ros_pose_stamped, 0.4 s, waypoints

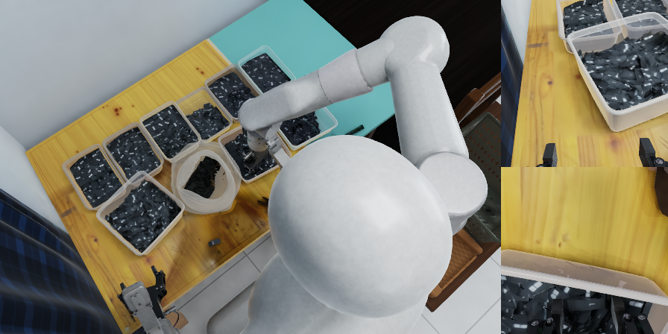R 383 -164 28, 0 0 -100, -13 99 0, 40. L 299 259 107, 89 -13 -44, -15 -99 0, 71. Camera 16 159 1137, 31 -25 -92, -63 -78 0
right_pose: {position: {x: 0.3828, y: -0.1644, z: 0.0275}, orientation: {x: -0.067, y: 0.998, z: -0.001, w: 0.001}}
right_gripper: {position: 0.0400}
left_pose: {position: {x: 0.2990, y: 0.2586, z: 0.1067}, orientation: {x: 0.845, y: -0.064, z: 0.530, w: 0.037}}
left_gripper: {position: 0.0706}

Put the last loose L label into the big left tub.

right_pose: {position: {x: 0.3820, y: -0.1640, z: 0.0243}, orientation: {x: -0.066, y: 0.998, z: -0.002, w: 0.002}}
right_gripper: {position: 0.0000}
left_pose: {position: {x: 0.2990, y: 0.2578, z: 0.1069}, orientation: {x: 0.844, y: -0.061, z: 0.532, w: 0.038}}
